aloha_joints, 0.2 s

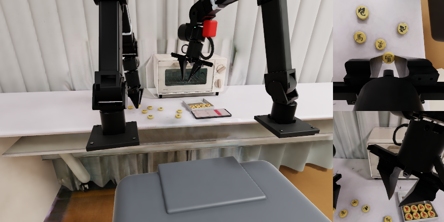R joints 30 106 81 -61 -17 62, 278 -19 159, -11 27 -96, 52 83 18, 22. L joints -10 117 69 -47 7 -83, 313 180 41, -15 -12 -98, -96 25 11, 25. Camera -470 174 352, 91 -14 -40, -15 -99 0
[-0.173, 2.040, 1.197, -0.813, 0.115, -1.442, 0.30, 0.524, 1.844, 1.410, -1.063, -0.296, 1.079, 0.27]

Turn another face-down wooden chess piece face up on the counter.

[-0.174, 2.034, 1.101, -0.589, -0.022, -1.528, 0.25, 0.523, 1.840, 1.410, -1.064, -0.301, 1.074, 0.28]
